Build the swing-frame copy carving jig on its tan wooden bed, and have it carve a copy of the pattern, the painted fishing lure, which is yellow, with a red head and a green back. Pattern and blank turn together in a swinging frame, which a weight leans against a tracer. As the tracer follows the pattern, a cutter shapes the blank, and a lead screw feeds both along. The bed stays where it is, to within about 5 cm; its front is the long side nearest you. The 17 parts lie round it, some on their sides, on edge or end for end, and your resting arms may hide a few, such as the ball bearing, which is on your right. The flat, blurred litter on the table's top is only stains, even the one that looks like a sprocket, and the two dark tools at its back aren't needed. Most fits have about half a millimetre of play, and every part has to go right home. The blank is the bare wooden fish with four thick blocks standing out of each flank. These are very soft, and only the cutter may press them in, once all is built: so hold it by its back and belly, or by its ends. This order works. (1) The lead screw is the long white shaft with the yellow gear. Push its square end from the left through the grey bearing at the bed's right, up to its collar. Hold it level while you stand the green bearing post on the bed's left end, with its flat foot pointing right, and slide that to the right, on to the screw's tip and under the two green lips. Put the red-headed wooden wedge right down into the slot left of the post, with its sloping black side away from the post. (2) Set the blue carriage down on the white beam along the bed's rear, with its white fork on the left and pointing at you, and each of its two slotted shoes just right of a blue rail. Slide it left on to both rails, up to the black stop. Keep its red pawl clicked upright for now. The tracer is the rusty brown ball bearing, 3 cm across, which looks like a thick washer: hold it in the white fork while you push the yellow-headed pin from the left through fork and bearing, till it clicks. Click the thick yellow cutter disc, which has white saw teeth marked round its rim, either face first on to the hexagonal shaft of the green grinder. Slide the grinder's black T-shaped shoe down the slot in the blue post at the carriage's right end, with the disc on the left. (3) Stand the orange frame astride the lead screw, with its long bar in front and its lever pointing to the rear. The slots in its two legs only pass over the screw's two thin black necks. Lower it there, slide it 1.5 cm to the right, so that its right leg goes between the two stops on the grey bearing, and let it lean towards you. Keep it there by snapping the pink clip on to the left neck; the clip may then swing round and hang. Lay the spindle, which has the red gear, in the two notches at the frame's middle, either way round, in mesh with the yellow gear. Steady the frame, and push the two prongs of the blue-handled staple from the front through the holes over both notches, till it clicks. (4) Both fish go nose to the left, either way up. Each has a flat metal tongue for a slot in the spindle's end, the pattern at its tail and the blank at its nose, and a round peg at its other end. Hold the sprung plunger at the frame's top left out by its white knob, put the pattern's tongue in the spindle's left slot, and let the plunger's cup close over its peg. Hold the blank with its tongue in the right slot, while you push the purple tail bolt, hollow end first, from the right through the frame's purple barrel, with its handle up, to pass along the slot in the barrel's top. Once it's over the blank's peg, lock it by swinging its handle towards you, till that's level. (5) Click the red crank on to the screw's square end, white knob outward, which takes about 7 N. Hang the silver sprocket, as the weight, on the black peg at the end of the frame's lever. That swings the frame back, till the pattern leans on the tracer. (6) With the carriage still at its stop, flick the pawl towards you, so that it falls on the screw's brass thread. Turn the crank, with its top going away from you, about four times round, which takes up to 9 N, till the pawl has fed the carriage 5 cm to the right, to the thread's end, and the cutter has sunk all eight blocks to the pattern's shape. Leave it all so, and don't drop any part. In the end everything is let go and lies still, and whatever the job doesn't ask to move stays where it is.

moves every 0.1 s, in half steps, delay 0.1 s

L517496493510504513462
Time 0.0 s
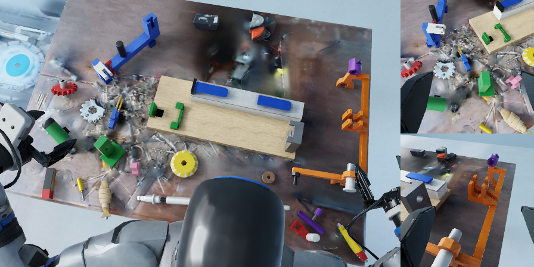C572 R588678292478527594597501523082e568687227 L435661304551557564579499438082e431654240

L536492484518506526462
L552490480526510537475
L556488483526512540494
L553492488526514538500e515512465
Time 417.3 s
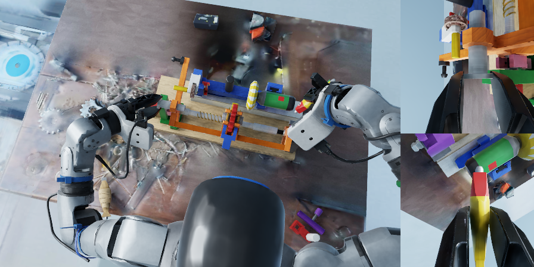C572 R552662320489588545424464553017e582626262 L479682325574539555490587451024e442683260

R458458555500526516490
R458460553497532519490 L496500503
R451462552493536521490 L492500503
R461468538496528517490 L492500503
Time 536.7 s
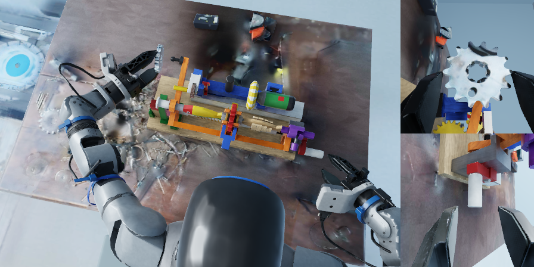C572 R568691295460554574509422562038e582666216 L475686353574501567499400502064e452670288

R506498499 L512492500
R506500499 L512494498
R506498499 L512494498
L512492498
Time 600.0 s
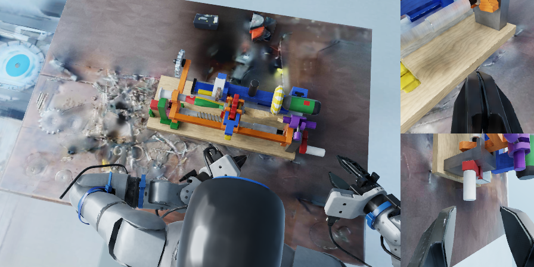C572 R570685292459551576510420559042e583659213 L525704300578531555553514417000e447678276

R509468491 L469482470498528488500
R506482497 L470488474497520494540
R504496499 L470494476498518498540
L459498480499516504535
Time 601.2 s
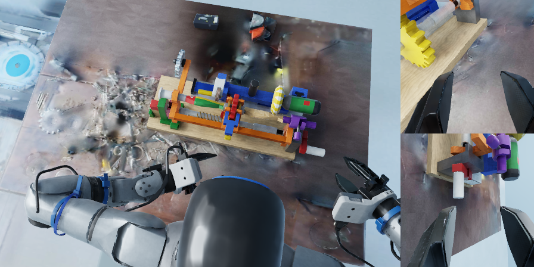C572 R571679290458550576509419558042e582657212 L510700295590528534531515406044e435661270

R504502499 L485504492
R504502499 L485504494
R504502499 L491504493
R504502499 L493506495
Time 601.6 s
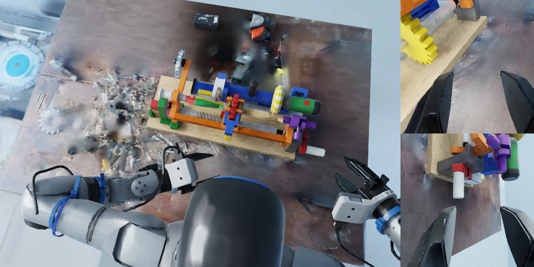C572 R571680290458550576509419558042e582657212 L509700295590528533530516406044e434659270

R504502499 L495506495
L495506493
L495506495
L495506495
L497506494
L497506494
L495506495
L495506495
L497506494
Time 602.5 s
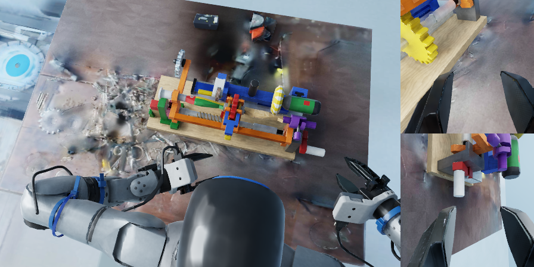C572 R571680290459550576510419558042e582657211 L508700294590529533530516406044e434659269

L495506495
L495506495
L495506495
L497506494
L495506495
L497504496
L497504496
L497504496
L497504496
L497504496
L497504496
L497504496
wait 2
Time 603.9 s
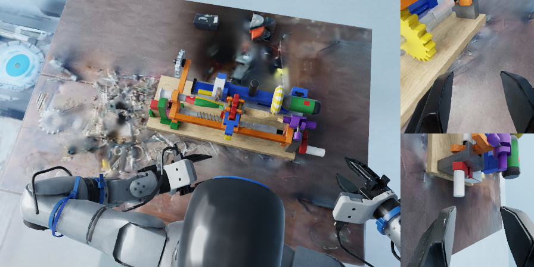C572 R571680290459550576510419558042e582657211 L508700294590529533530515406044e434659269

hold
hold
hold
hold
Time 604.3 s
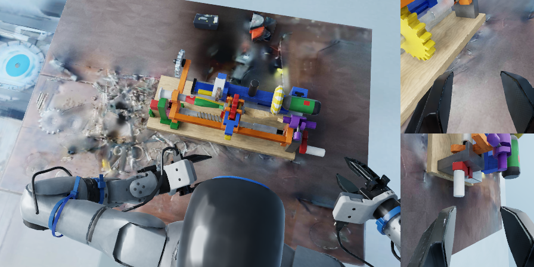C572 R571680290459550576510419558042e582657211 L508700294590530533530515406044e434659269

hold
hold
hold
hold
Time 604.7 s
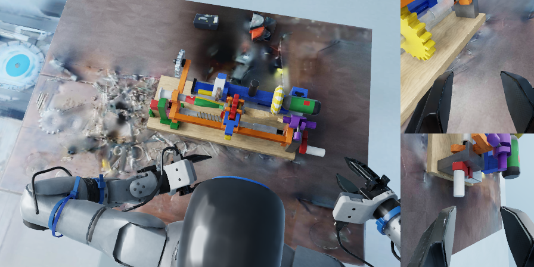C572 R571680290459550576510419558042e582657211 L508700294590530533530515406044e434659269

hold
hold
hold
hold
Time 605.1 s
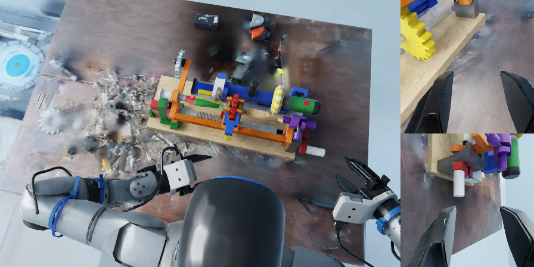C572 R571680290459550576510419558042e582657211 L508700294590530533530515406044e434659269

done
